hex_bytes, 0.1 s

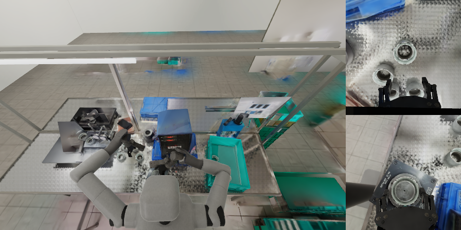R -144 1030 316, -60 78 -19, -29 1 96, 72. L -374 1060 507, 0 100 0, -21 0 -98, 72. Camera 1168, -2 75 66, 100 2 0

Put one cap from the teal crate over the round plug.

7DA7FD719800800800001800800800800800800000
